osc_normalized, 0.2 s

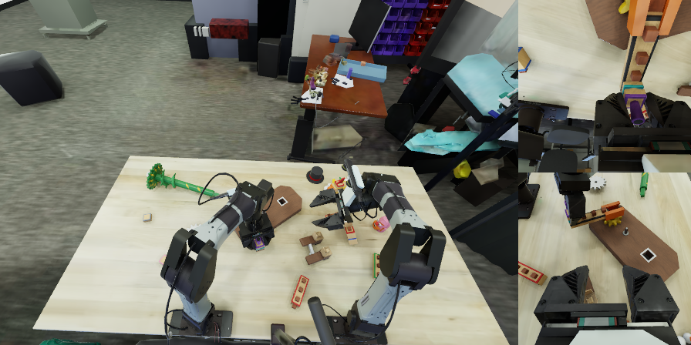R 331 -123 164, -1 87 -50, 100 1 0, 58. L 237 72 96, -17 -15 -97, 35 -93 8, 31. Camera -58 76 865, 63 1 -78, 4 -100 2

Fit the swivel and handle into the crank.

[0.000, 0.000, 0.000, 0.000, 0.000, 0.000, -0.24, 0.018, 0.010, 0.002, -0.003, 0.006, -0.008, 1.00]
